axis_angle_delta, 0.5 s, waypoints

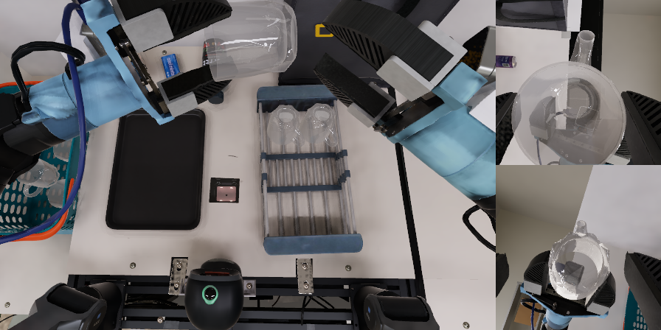R 294 -105 592, 66 75 7, 25 -13 -96, 93. L 316 4 575, 45 -89 0, 4 3 100, 75. Camera 108 -28 832, 28 1 -96, 1 -100 -1

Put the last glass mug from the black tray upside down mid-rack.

right position: -1.0 0.9 1.0; rotation: 0.80 0.40 0.45 4.2; gripper: 9.3
left position: -0.8 0.2 1.9; rotation: -0.99 -0.05 0.09 3.6; gripper: 3.3
